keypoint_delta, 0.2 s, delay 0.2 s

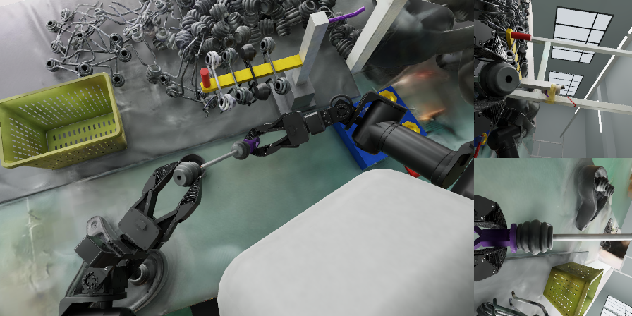R 31 811 278, -89 41 -21, -36 -33 88, 23. L -96 610 154, 60 -12 79, 78 -13 -61, 50. Camera 894, 0 96 29, 100 0 0

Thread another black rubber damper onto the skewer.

R500500500492492521509507480 L505510504467502525532491475
